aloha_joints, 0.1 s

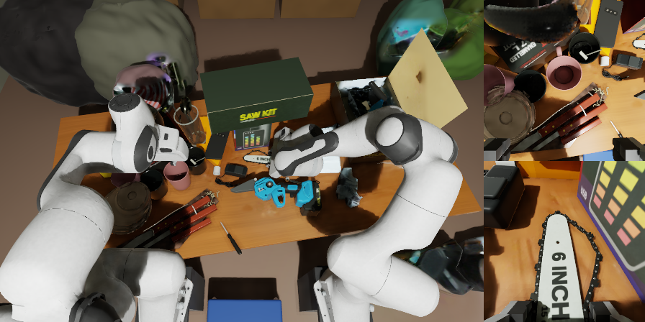R joints -28 52 41 -131 -11 180 -26, 496 -74 13, 8 51 -85, 99 -15 1, 44. L joints -1 -39 -1 -160 -1 120 44, 322 293 315, -2 0 -100, 0 -100 0, 78. Camera -97 20 1119, 47 2 -88, 1 -100 -2
[-0.013, -0.685, -0.012, -2.786, -0.009, 2.087, 0.775, 1.00, -0.489, 0.903, 0.711, -2.292, -0.200, 3.145, -0.450, 0.57]

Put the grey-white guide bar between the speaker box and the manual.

[-0.013, -0.685, -0.012, -2.786, -0.009, 2.087, 0.775, 1.00, -0.507, 0.878, 0.722, -2.317, -0.191, 3.150, -0.432, 0.51]
